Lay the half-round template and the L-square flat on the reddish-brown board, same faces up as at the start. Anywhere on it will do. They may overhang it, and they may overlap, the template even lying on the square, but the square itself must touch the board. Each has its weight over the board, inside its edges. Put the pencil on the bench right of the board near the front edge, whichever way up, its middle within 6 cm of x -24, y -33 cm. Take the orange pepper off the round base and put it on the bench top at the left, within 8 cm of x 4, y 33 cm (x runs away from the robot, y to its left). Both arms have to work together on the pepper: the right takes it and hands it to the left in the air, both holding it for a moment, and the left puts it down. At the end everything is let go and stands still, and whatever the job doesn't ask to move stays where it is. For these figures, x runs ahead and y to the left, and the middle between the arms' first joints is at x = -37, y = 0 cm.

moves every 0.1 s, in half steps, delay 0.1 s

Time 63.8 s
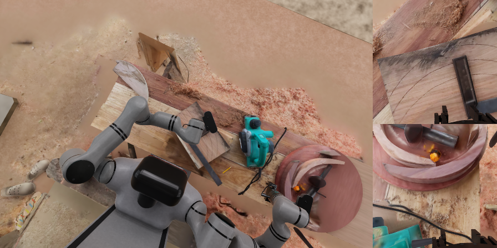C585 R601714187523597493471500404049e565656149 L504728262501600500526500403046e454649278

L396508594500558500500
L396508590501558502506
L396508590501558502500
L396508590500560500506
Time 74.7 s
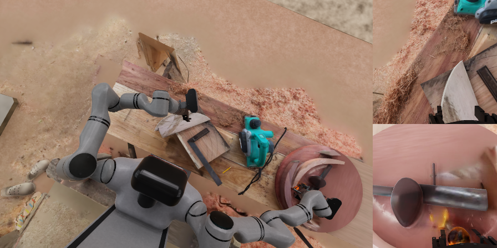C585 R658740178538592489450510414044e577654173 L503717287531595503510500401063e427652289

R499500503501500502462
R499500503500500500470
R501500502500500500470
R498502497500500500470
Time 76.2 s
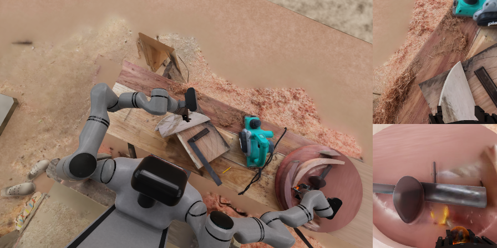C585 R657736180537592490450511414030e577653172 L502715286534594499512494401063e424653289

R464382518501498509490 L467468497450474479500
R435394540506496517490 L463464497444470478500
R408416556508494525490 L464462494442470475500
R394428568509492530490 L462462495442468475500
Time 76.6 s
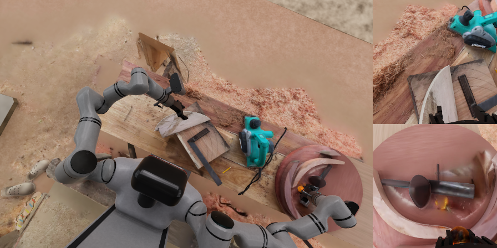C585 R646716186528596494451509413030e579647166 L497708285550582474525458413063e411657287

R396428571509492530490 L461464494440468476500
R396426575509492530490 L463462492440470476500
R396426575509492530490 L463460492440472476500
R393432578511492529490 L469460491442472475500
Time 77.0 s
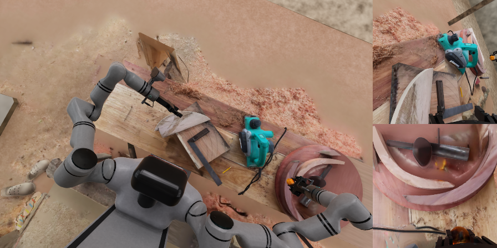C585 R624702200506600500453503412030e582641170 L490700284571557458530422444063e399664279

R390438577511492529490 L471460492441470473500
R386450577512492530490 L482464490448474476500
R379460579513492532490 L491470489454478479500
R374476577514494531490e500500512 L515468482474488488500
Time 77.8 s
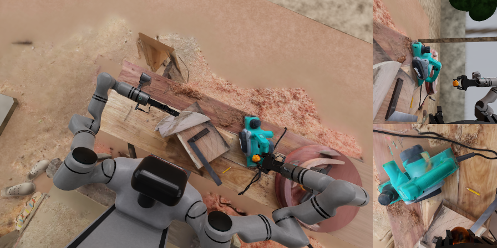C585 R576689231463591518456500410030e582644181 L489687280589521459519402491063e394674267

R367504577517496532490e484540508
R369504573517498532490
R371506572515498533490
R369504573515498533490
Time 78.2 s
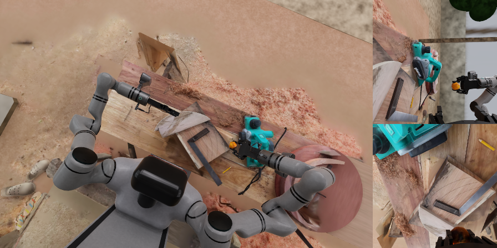C585 R546690248442577528457500410030e577656185 L489688280589521459519402491063e395674266

R367502574517498532490e461556521
R366502575517498532490e455556523
R371502572514500531490
R376502569513498529490
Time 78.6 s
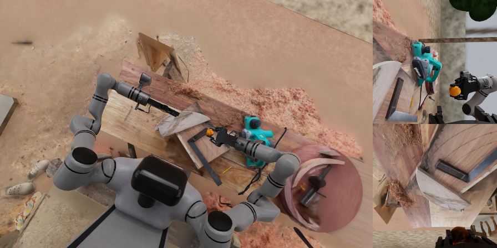C585 R523691261429561534457500410030e569667190 L489688280589521459519402491063e395674266

R382500568513498529490
R406500553512500523490
R428500539509500518490
R463500520504500510490
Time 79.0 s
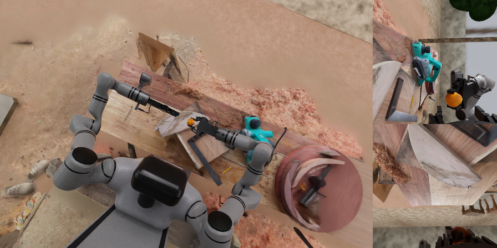C585 R501691274418543538458501409030e558676195 L489688280589521459519402491063e395674266

R488500507
hold
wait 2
L520502487
L539506476
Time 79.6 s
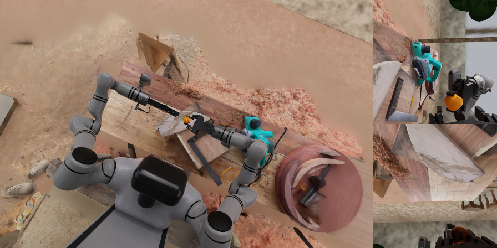C585 R499691274418542538458500409030e555678196 L490688279589521459519402491063e395674266

L546508472
L544510476
L541508479
L540508480
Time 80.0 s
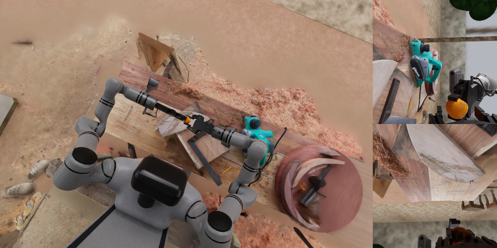C585 R499691274418542538458500409030e555678196 L498689274589521459519402491063e398677264

L523504488
L509502495
L501500502500500500460
L501500502500500500460
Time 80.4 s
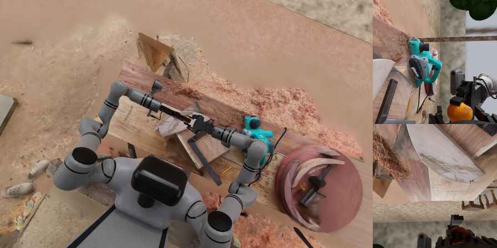C585 R499691274418542538458500409030e555678196 L502690272589521458519402491057e401678263

L500500500500500500460
L500500500500500500466
L500500500500500500467
L500500500500500500467
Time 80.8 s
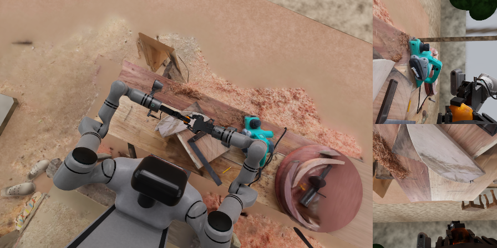C585 R499691274418542538458500409030e555678196 L502690272589521458519402491033e401678263

L500500500500500500467
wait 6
R500500500500500500526
R500500500500500500526
R500500500500500500522
R500500500500500500505
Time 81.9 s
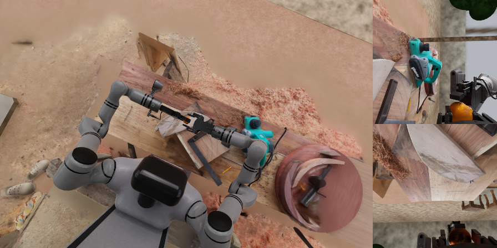C585 R499691274418542538458500409052e555678196 L502690272589521458519402491033e401678263

hold
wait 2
R523488488
R549476477
R582476461499500494500 L472496515
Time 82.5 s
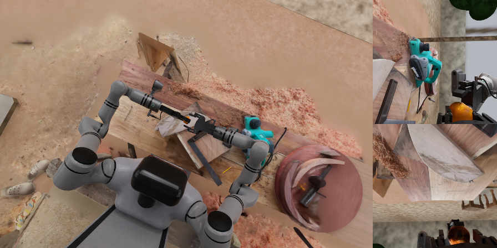C585 R502689273418542538458500409055e557676196 L502690272589521458519402491033e400678264

R601480450495500489500 L445492529
R615490446491500482500 L418510557513496520490
R620500443491500477500 L404530573524494539490
R616502445491500477500 L397546589531492551490
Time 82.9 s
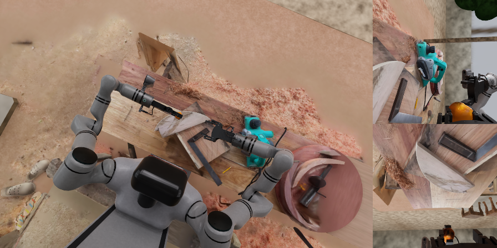C585 R523686264422551537457500409055e568668191 L490691280587530461527405487033e394673267

R609502447489500478500 L398554591535492556490
R585500459491500482500 L399556595536492558490
R566498469494500487500 L398556593536494558490
R534500484498498492500 L402560593536494558490
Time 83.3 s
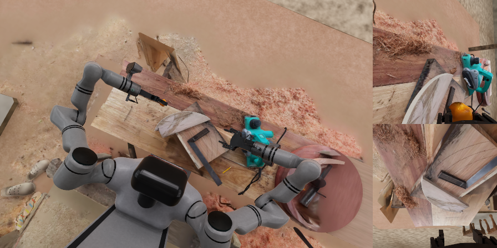C585 R542687254429562533457500410055e576658187 L470702298569569477562428470033e386660275

R510500494e513478487 L407562593535492556490e505466527
Re510482487 L417570593533494550490e514486519
L421578589530498545490
L430586588528498542490
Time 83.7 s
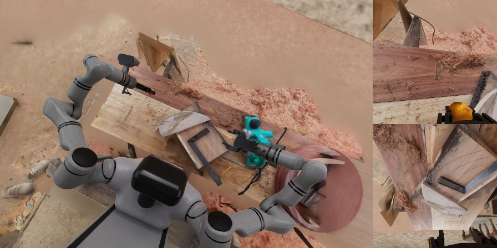C585 R545687253431565532458500409055e578655185 L451717317538593499585465460033e386654280

L438592587530498541490
L456590569524500532490
L469586552517500525490
Re505488490 L485574526508500514490
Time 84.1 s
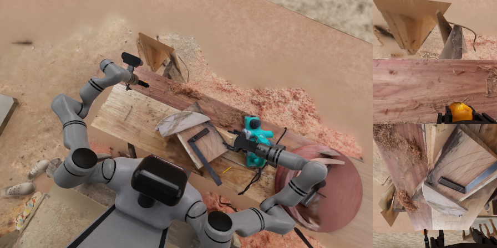C585 R545687253431565533458501409055e578654185 L438735333512598517590496458033e391656282

Re507488489 L501562506
R504498502 L504548500
L502538499
L502520499
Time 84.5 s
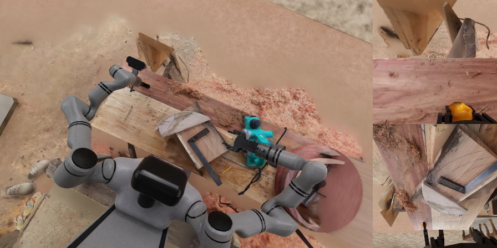C585 R545687253431565533458501409055e579653184 L437747335508598519590501457033e395660281

L502508499
hold
hold
hold
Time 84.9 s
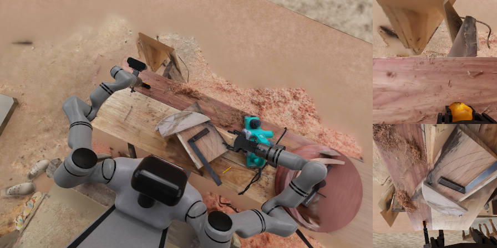C585 R545687253431565532458501409055e579653184 L437748335509598519590500457033e396661280

hold
L500500500500500500527
L500500500500500500527
L500500500500500500523
L500500500500500500507
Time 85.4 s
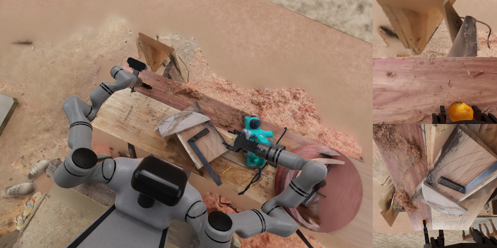C585 R545687253431565532458501409055e579653184 L437748335509598519590500457055e396661280

hold
hold
hold
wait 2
L497470495
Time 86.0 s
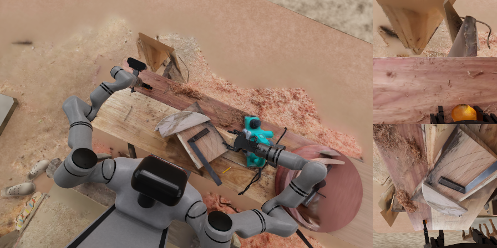C585 R545687253431565532458501409055e579653184 L437748335509598519590501457059e395661280

L494438487
L485410476
L475400464
L475414466
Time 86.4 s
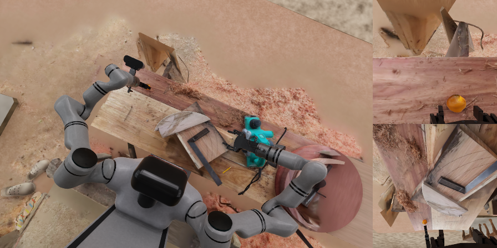C585 R545687253431565532458501409055e579653184 L437735331509598519590500457059e391657281

L476432472
L487466482
L492490495e495502496
L496500498
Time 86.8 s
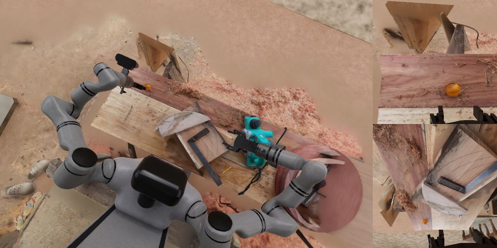C585 R545687253431565532458501409055e579653184 L434724326509598520590501457059e385652280

hold
hold
hold
hold
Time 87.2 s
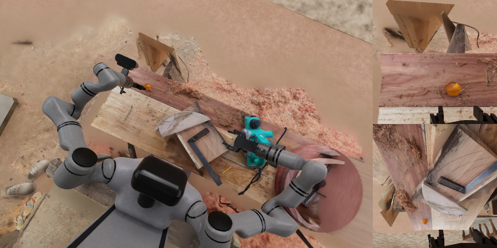C585 R545687253431565532458501409055e579653184 L433724326509598519590501457059e385653280

hold
hold
hold
hold
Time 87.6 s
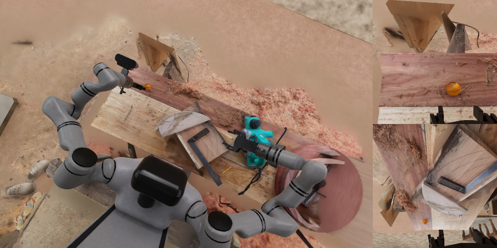C585 R545687253431565532458501409055e579653184 L433724326508598519590501457059e385653280

hold
hold
hold
hold
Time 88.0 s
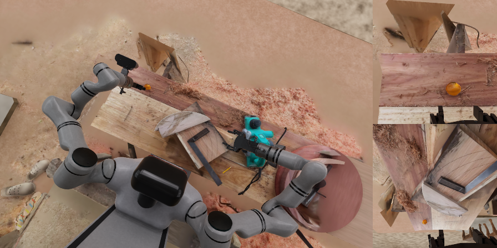C585 R545687253431565532458501409055e579653184 L433724326508598519590501457059e385653280

hold
hold
hold
hold
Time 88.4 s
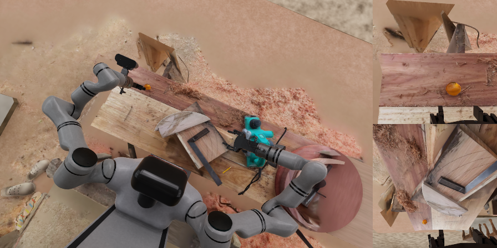C585 R545687253431565532458501409055e579653184 L433724326508598519590501457059e385653280

done
